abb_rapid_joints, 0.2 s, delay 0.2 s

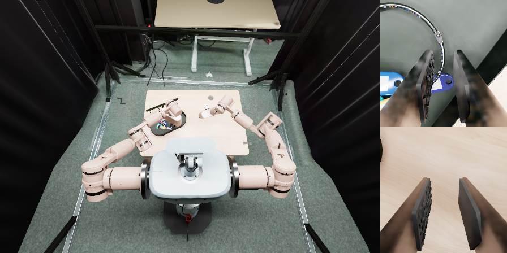R joints -35 79 32 -78 35 79 32, 568 -132 115, 45 16 -88, 35 -94 0, 24. L joints -134 -108 147 -46 -24 84 -21, 523 113 25, 5 0 -100, -53 -85 -3, 16. Camera -191 16 1357, 47 -2 -88, -2 -100 2
T_ROB_R: MoveAbsJ [-35.2,79.1,32.1,-78.5,35.0,78.8,32.4], vmax, fine, tool0;
T_ROB_R: g_MoveTo 23.7;
T_ROB_L: MoveAbsJ [-133.5,-108.2,146.8,-46.3,-24.3,84.3,-20.5], vmax, fine, tool0;
T_ROB_L: g_MoveTo 16.5;

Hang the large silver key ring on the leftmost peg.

T_ROB_R: g_MoveTo 23.6;
T_ROB_L: MoveAbsJ [-133.5,-108.1,146.6,-45.9,-24.4,83.3,-20.0], vmax, fine, tool0;
T_ROB_L: g_MoveTo 16.8;
